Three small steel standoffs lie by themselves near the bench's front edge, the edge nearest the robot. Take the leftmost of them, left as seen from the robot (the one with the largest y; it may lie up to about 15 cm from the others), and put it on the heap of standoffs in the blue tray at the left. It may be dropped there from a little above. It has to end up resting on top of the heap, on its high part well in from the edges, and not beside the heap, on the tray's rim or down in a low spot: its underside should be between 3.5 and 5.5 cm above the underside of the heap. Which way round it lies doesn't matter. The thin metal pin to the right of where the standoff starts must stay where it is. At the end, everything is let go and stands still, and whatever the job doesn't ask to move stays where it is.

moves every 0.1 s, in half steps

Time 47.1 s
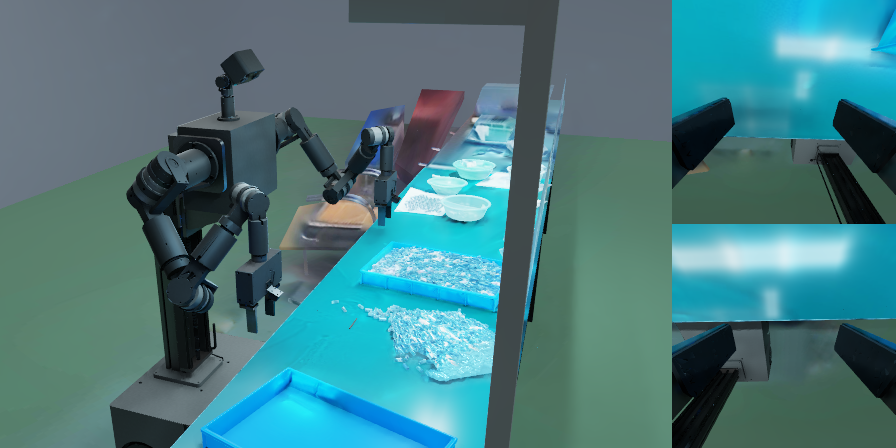C520 R454696603499600500464499407086e411668588 L544696788499600497470497405086e509667820

L502502489499502498500e500500496
L509502456497510497500e505496485
L514504412492518495500e512490468
L516504369488526490500e512488453
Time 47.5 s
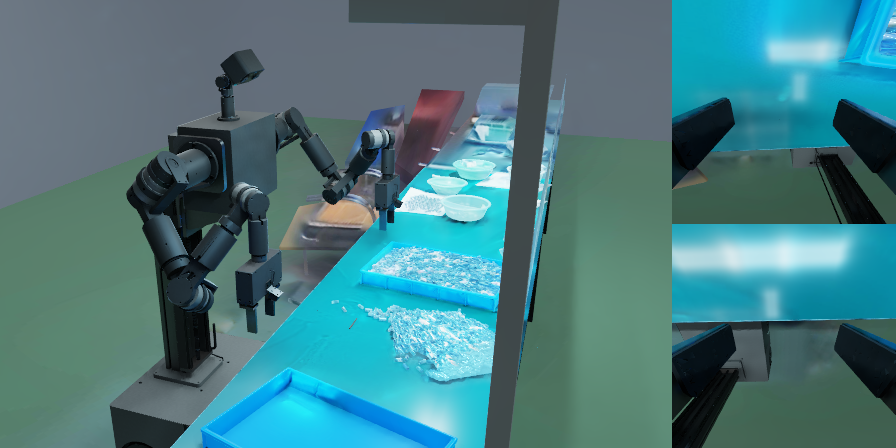C520 R454696603499600500464499407086e411668588 L545697774501600492462493408086e511666815

L508502337484532487500e515484441
L500498315483536483500e515478431
L486494300482540481500e513472425
L471488293482544479500e509466420
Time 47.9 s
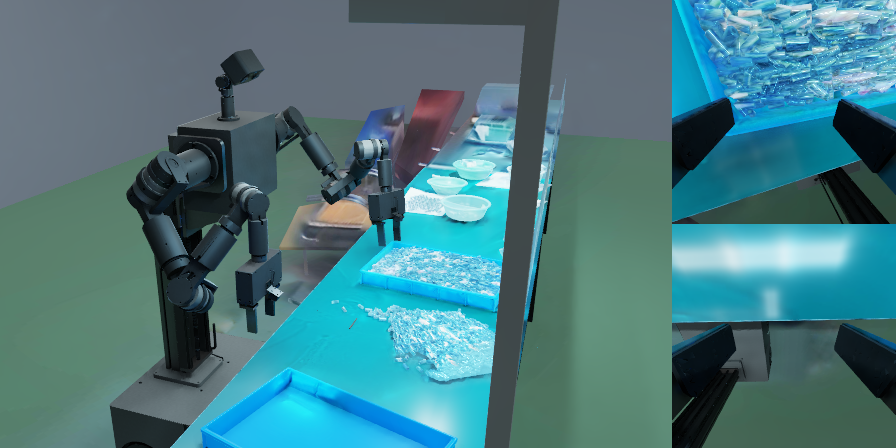C520 R454696603499600500464499407086e411668588 L544697734509597478437488423086e513661801

L458482300483544476500e505464421
L447478309482542475500e501460423
L440478330482540475500e497464433
L439480358485536476500e495466440
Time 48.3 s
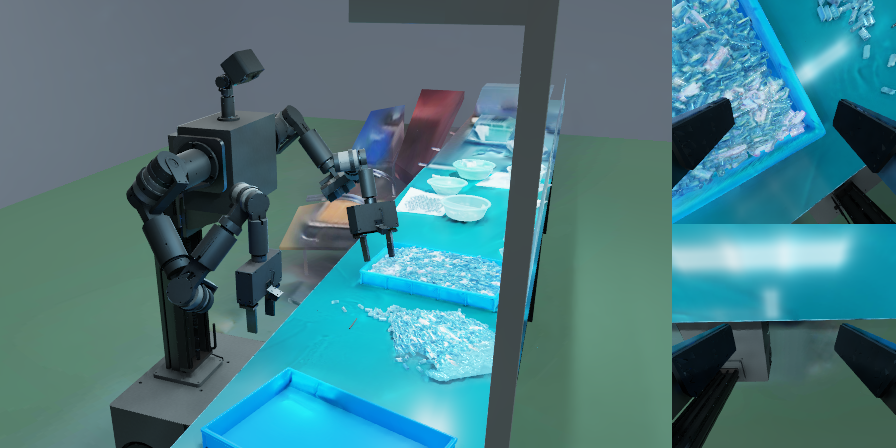C520 R454696603499600500464499407086e411668588 L531693695516591462416493447086e513653785

L445482386489530481500e493468452
L457486418492524484500e494474462
L475490454494514489500e497486480
L489494483498506494500e499494492
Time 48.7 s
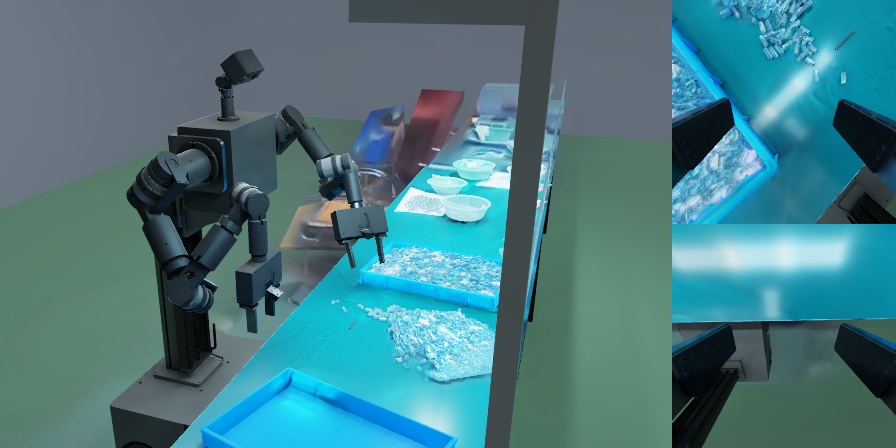C520 R454696603499600500464499407086e411668588 L523691680519587454409498460086e512649778

hold
hold
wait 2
L504506492497500499500e497504497
L505520468490496497500e483520494
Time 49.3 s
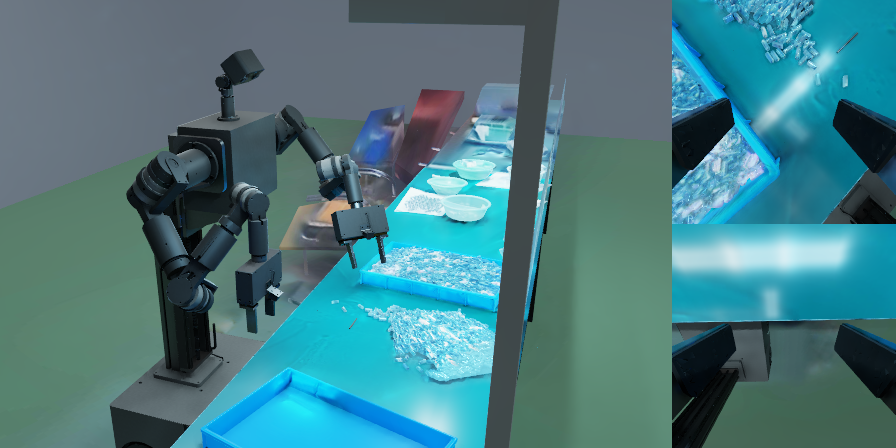C520 R454696603499600500464499407086e411668588 L525691678521585452409499459086e511650778

L505538443483494495500e467538486
L501550427478496493500e454552485
L492554422475498490500e443556485
L479548425476500487500e441552485
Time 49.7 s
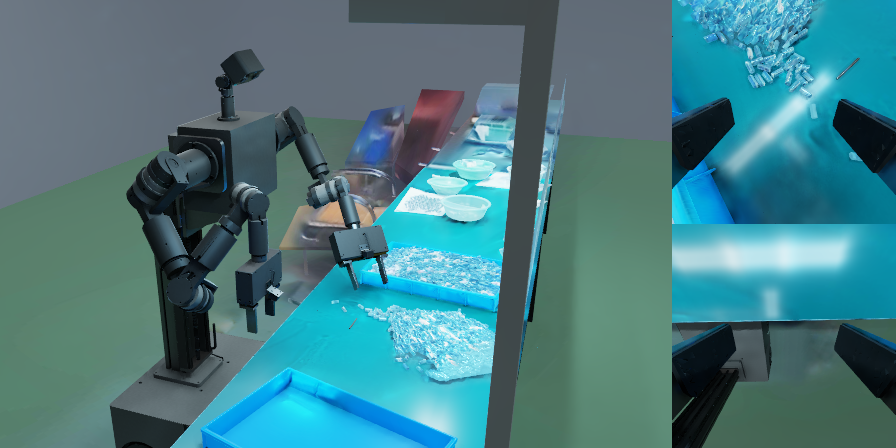C520 R454696603499600500464499407086e411668588 L524702663528575440410498457086e502660775

L469542435481504488500e444544487
L464532449484506491500e452534490
L476520468490506495500e471522496
L490508489e489508498
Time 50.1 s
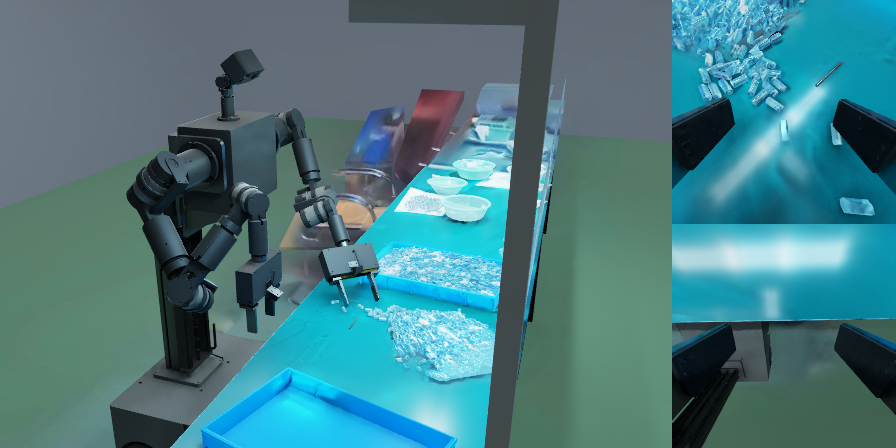C520 R454696603499600500464499407086e411668588 L518708654529567432408499460086e493667773

hold
hold
hold
hold
L498500501500500500460
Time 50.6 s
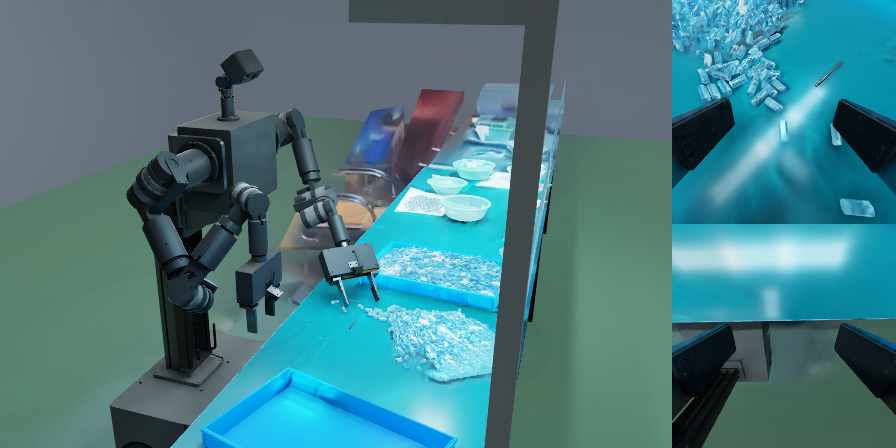C520 R454696603499600500464499407086e411668588 L518708654529567432408499460075e492667773

L497502503500500500460
L497502503499500498462e473518497
L499502503500500500476e466520495
L498506501501498502491
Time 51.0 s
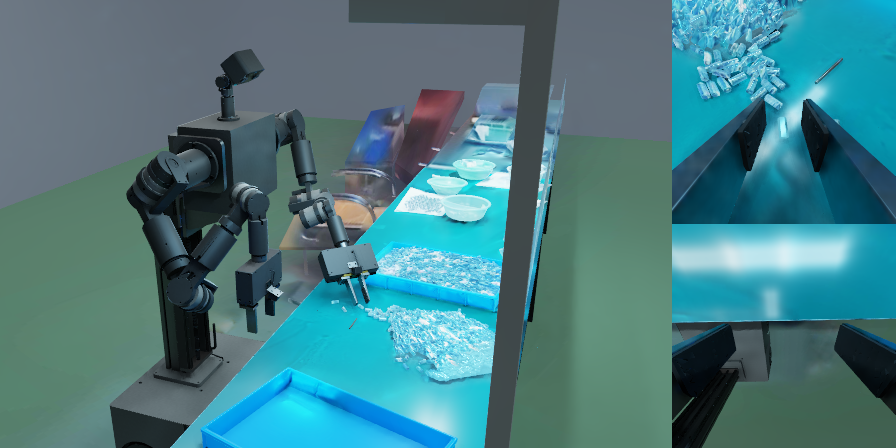C520 R454696603499600500464499407086e411668588 L518708654529567432408499460029e489670773

hold
L500506500
L500512500
L498512501
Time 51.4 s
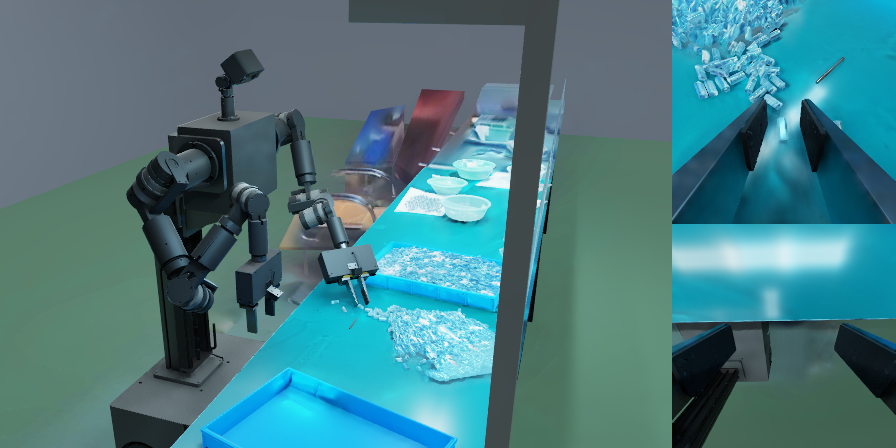C520 R454696603499600500464499407086e411668588 L518710654529567432408499460027e488670773

L498508501
L500504500500500500473
L500502500500500500473
L500500500500500500492
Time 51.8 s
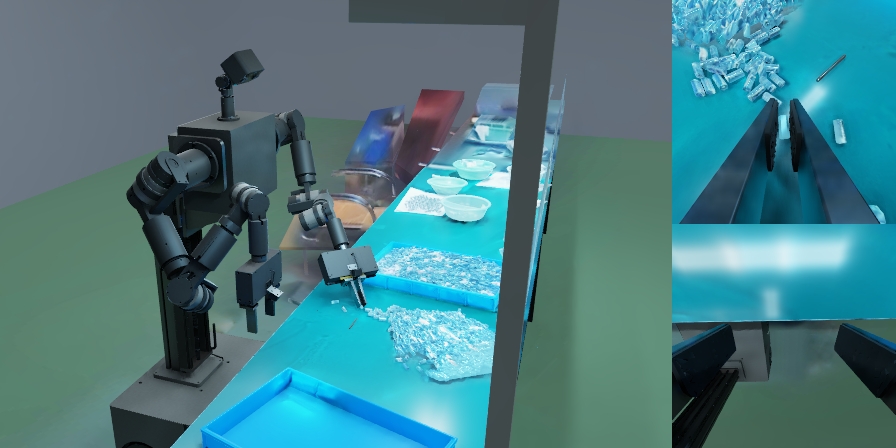C520 R454696603499600500464499407086e411668588 L518710654529567432408499460008e488670773

L500500500500500500492
L500502500500500500492
L500490500
L500476500
L500472500
L500472500
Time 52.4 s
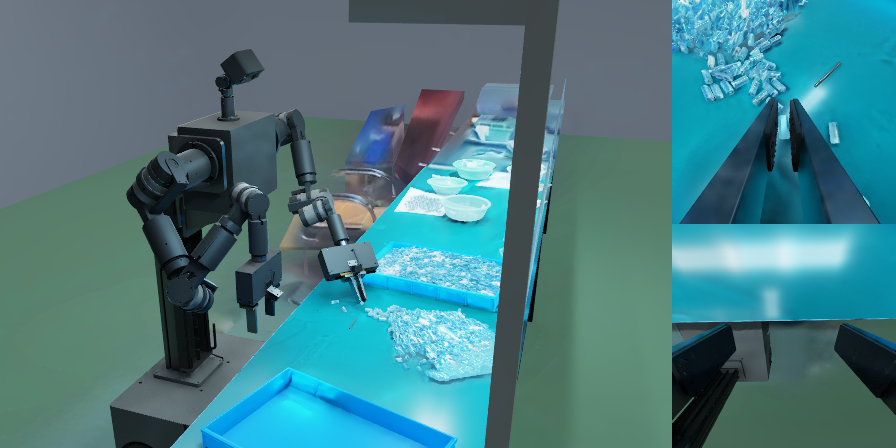C520 R454696603499600500464499407086e411668588 L518707654530567432408500460008e489669773

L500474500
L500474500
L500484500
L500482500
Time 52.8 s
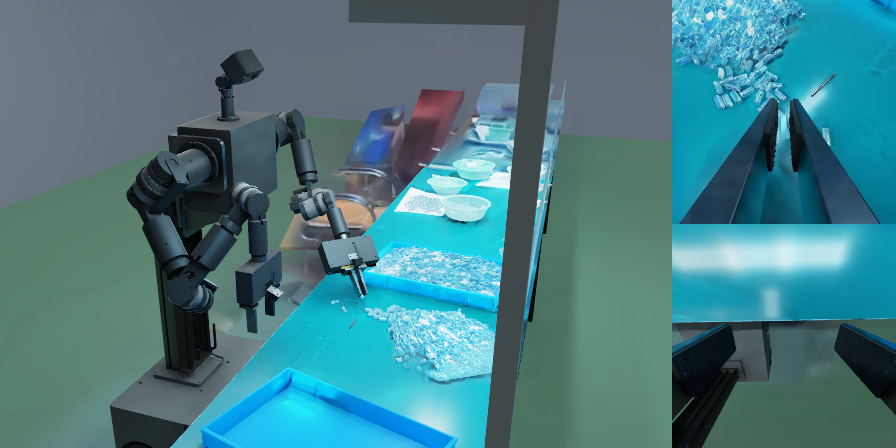C520 R454696603499600500464499407086e411668588 L519702654530567432409499460008e490668772

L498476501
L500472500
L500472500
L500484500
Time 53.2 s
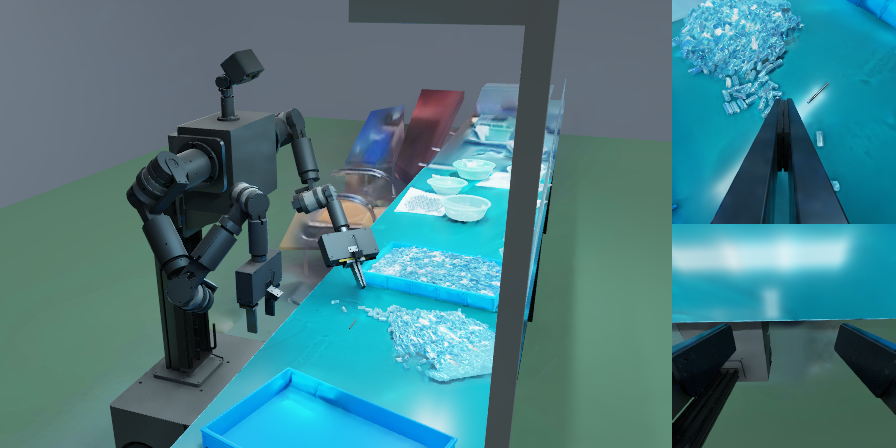C520 R454696603499600500464499407086e411668588 L518696654530567432408500460000e492666771

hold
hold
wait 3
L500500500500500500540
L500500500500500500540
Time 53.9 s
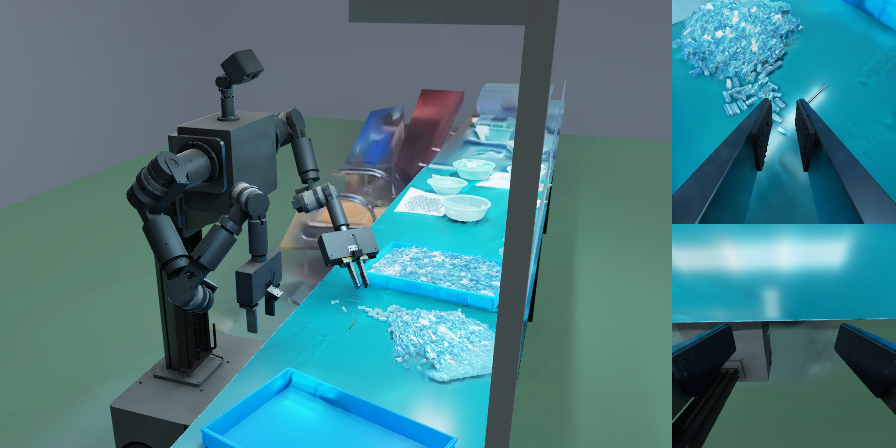C520 R454696603499600500464499407086e411668588 L518696654530567432408499460029e492666771

L500500500500500500540
L500500500500500500540
L500500500500500500532
L500500500500500500512
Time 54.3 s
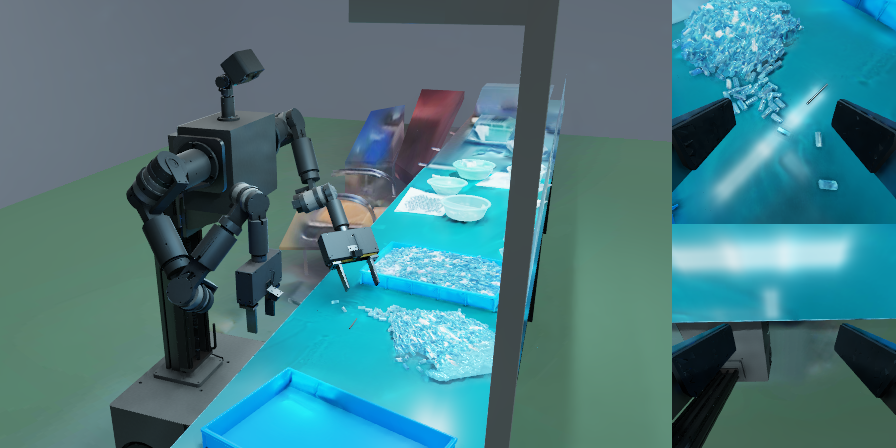C520 R454696603499600500464499407086e411668588 L518696654530567432408499460085e492666771

hold
hold
hold
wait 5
L499510498502510499460
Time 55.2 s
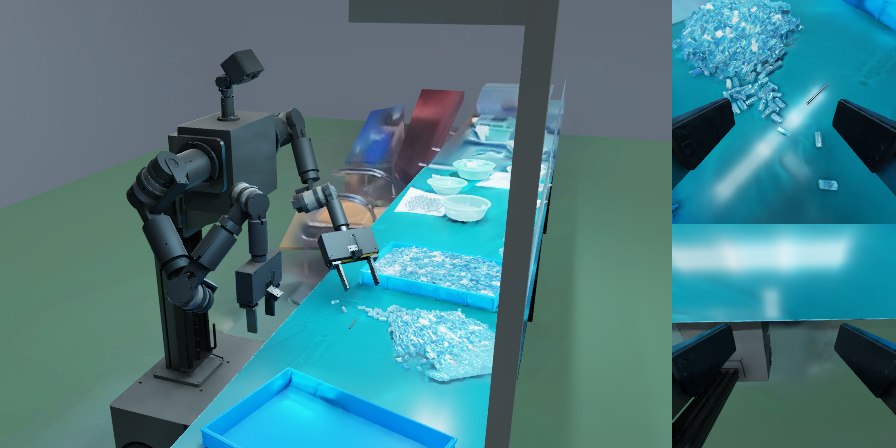C520 R454696603499600500464499407086e411668588 L518696654528567431408500461074e493665772

L499518496503520501460
L499516498501518502475
L502514499500516500488
L501514497502518499495e503498503
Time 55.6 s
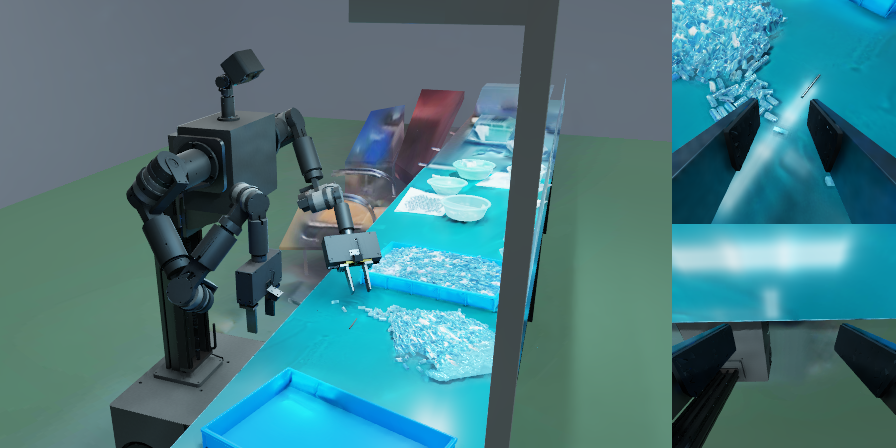C520 R454696603499600500464499407086e411668588 L518700654519568429403500475040e496664774

L499514498503516501500e499498498
L499512498501512502500
L499510498503512501500
L499508498502510499500
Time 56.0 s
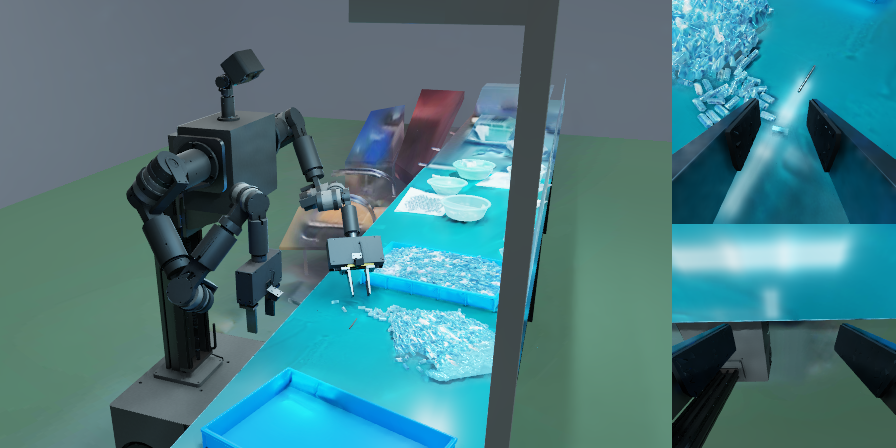C520 R454696603499600500464499407086e411668588 L517702653511569429401500485039e497663774

L499508498500510500500
L499508498501510502500
L501506497500508500500
L500506500500508500500
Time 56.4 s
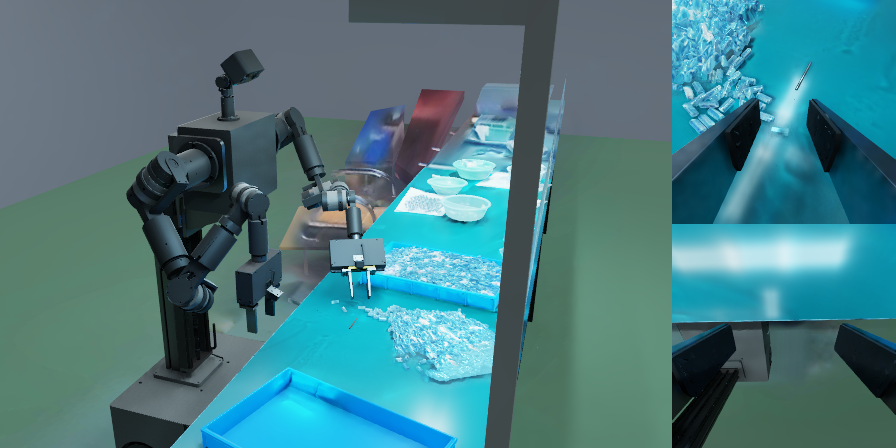C520 R454696603499600500464499407086e411668588 L517704653506569428400500492039e499661774

L500506500
L499504498502504499500e496500495
L499504498502506499500
L500504500500506500500
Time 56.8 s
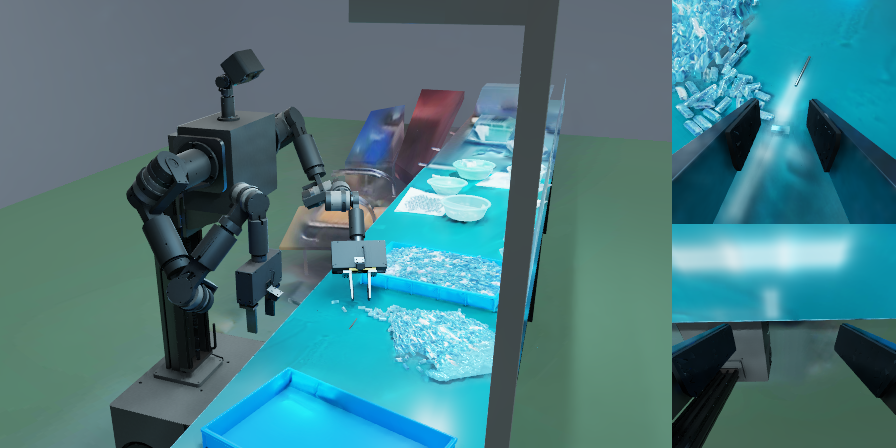C520 R454696603499600500464499407086e411668588 L517705653503570429400500496039e499661773

L500504500500506500500
L499504498
L499504498500504500500
L499504498500506500500
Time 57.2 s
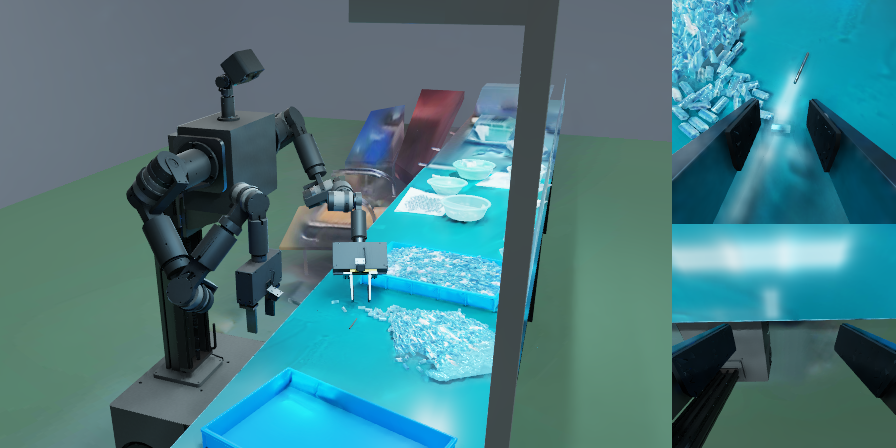C520 R454696603499600500464499407086e411668588 L517706653500570429400500499039e500660773

L502504499500506500500
L500504500500506500500
L500504500500506500500
L499504498501506502500
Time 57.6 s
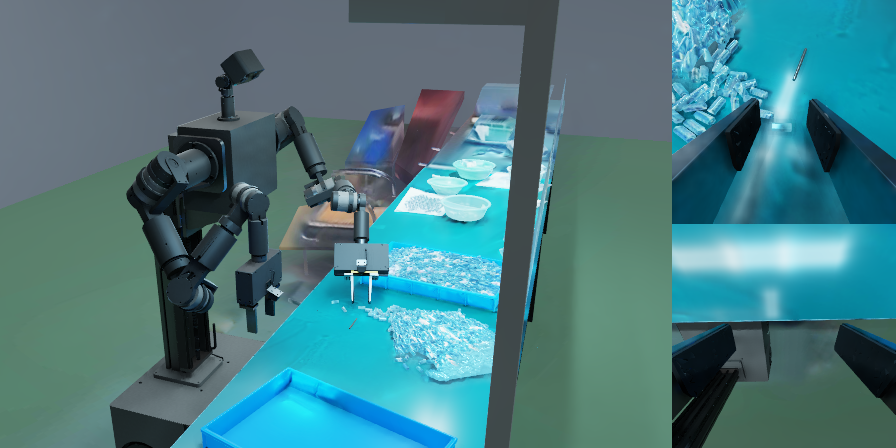C520 R454696603499600500464499407086e411668588 L517707653497571429400500504039e501658773

hold
hold
hold
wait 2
L502504499
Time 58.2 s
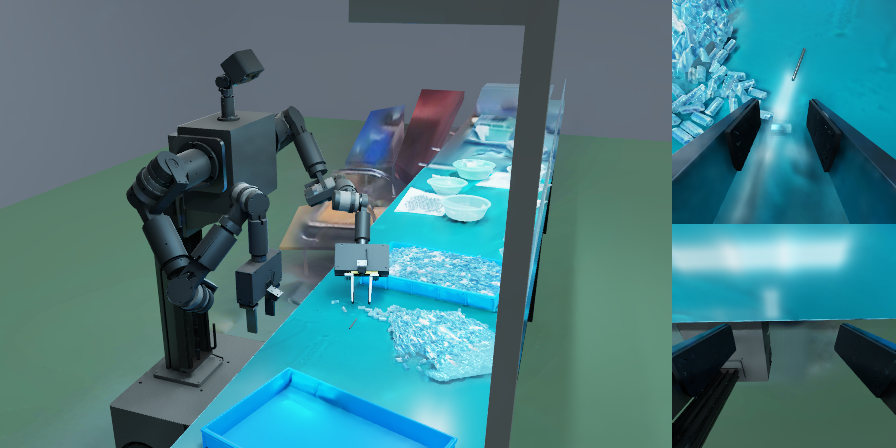C520 R454696603499600500464499407086e411668588 L517708653496571429400499505039e501658772

L502506499
L500506500501500497500
L500506500
L502504499
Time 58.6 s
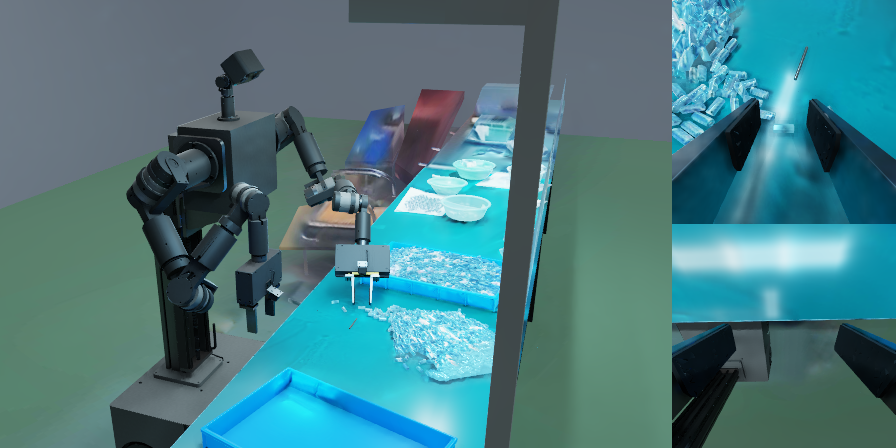C520 R454696603499600500464499407086e411668588 L518708652497571429400500504039e501658772

L502504499
L500504500
L500504500
L500504500
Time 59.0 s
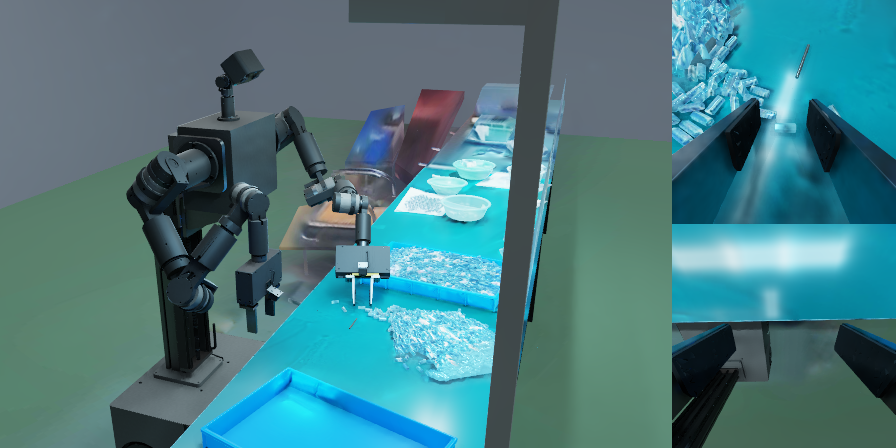C520 R454696603499600500464499407086e411668588 L518709652497571429400500504039e501658772

L500506500
L500506500
hold
L500502500
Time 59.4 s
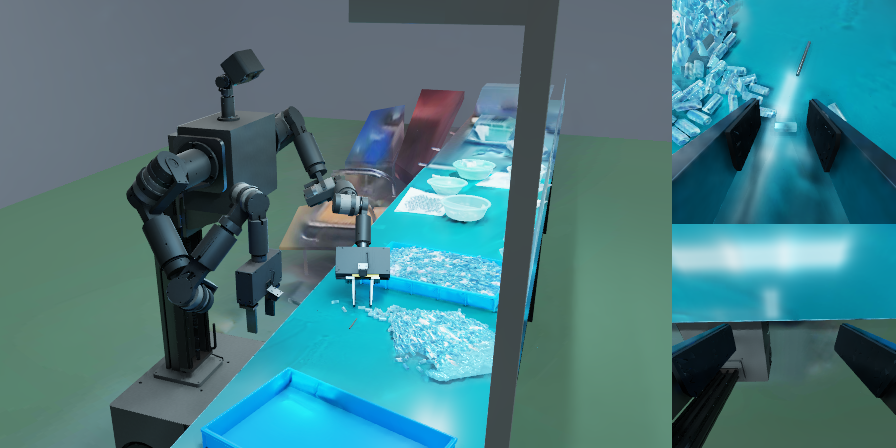C520 R454696603499600500464499407086e411668588 L518710652497571430400500504039e501658772

L498504501
L498504501
hold
L500500500500500500461
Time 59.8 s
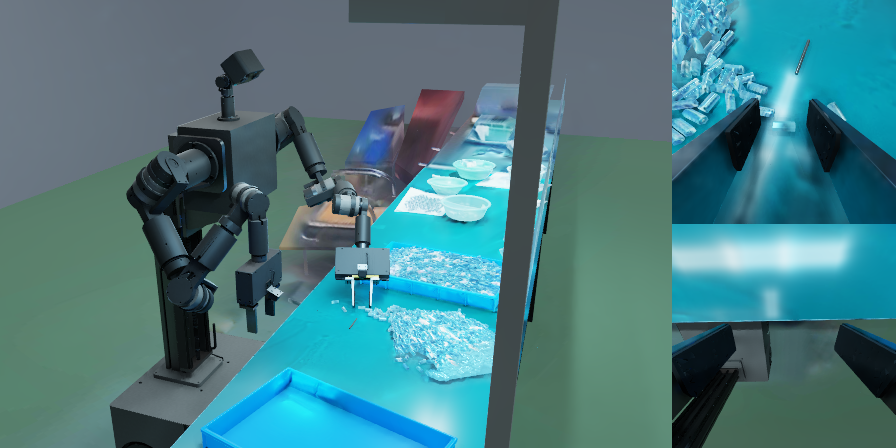C520 R454696603499600500464499407086e411668588 L518710652497571429400500504029e500658772

L500500500500500500461
L500502500500500500481
L500500500500500500481
L500500500500500500481
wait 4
L500488500
L500478500
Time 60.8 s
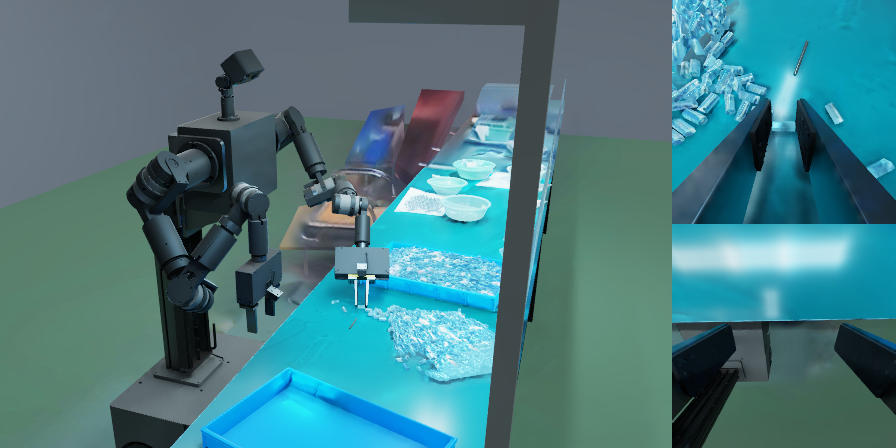C520 R454696603499600500464499407086e411668588 L517709652496571429400499504019e501658772

L502474499
L502472499
L500470500
L500472500
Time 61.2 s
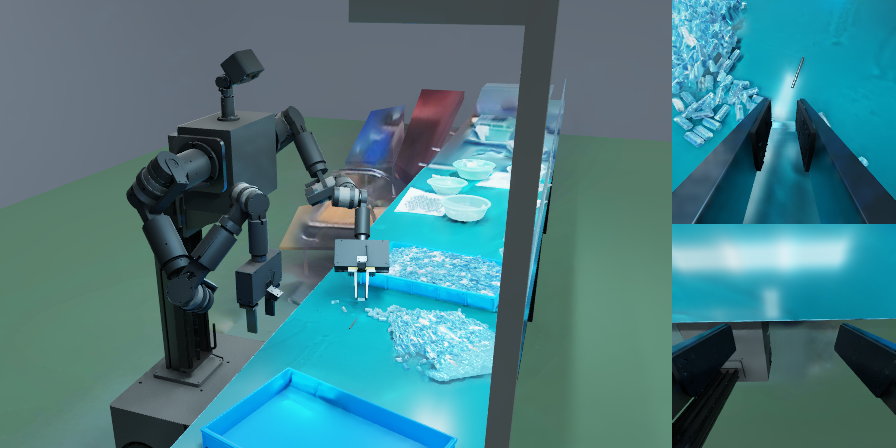C520 R454696603499600500464499407086e411668588 L517703652497571429400500505019e502656772

L500472500
L500472500
L500472500
L500484500
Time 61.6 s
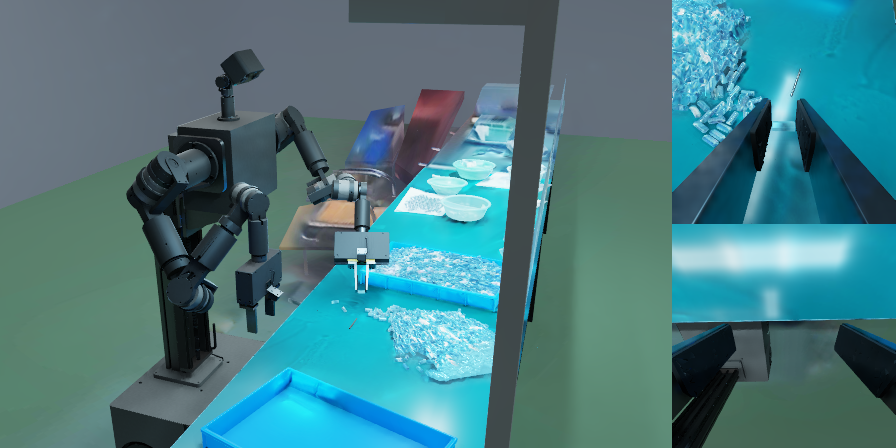C520 R454696603499600500464499407086e411668588 L517698652497571429400500505019e503655771

L500494500
hold
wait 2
L530502517501492502490e507506514
L604500568501474504490e524518549
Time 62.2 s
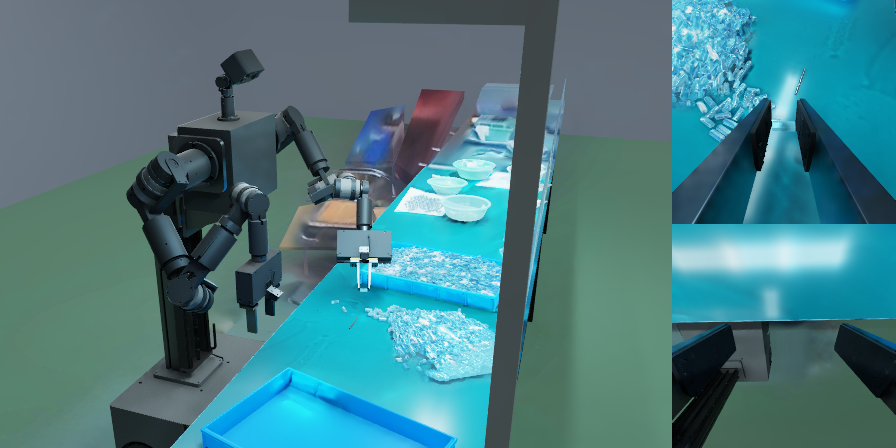C520 R454696603499600500464499407086e411668588 L523697656499571429400499499019e505655775

L684490635502452506490e540530592
L736476694503436503490e544530620
L736460724501432497490e539522629
L696450713500440494490e528512616
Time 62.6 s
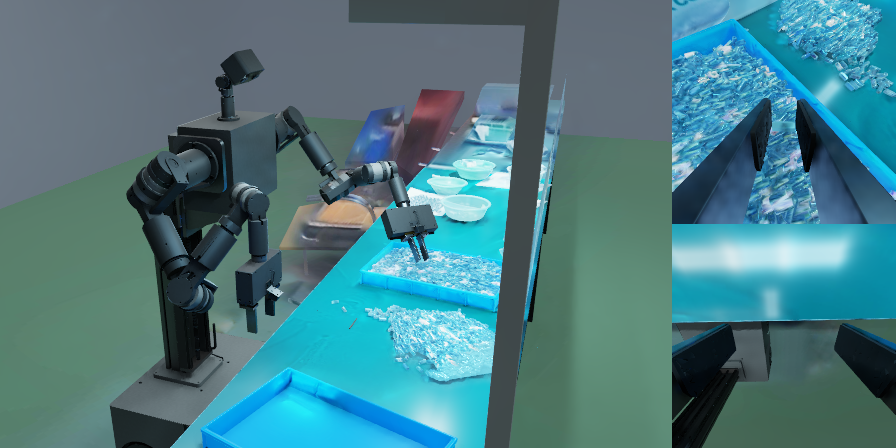C520 R454696603499600500464499407086e411668588 L570690696530571437410498455019e513660796

L620460646500460494490e515504575
L545484558501484497490e504500528
L506498511
hold
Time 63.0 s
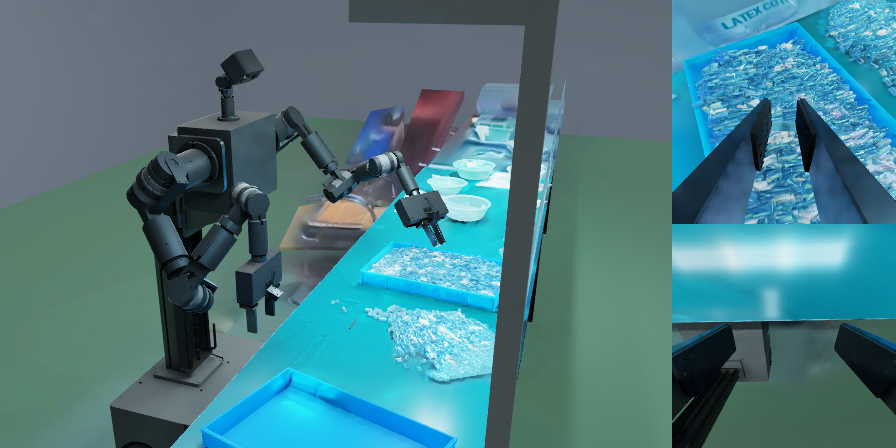C520 R454696603499600500464499407086e411668588 L580686709539571441417500444019e514661805

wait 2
L500518500e495508504
L502556499e483524506
L500566500e479526508
L498534501e489514506
